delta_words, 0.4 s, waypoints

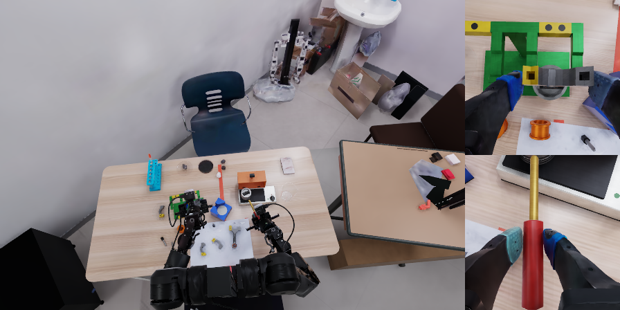R 88 1193 348, -30 70 65, 91 1 41, 18. L -207 1117 386, -15 73 67, 98 0 22, 58. Camera 1251, -2 87 50, 100 2 0

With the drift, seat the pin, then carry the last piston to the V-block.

R right 0 tipaway 0 close 18 L left 3 up 5 away 15 tipaway 1 close 40
